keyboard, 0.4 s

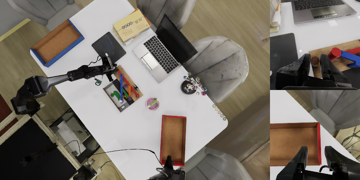R 211 935 -359, 47 88 -1, -8 3 -100, 35. L -125 1026 234, 70 66 27, 34 2 -94, 19. Camera 1063, 0 100 9, 100 0 0

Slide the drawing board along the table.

L> r1 s1 z14
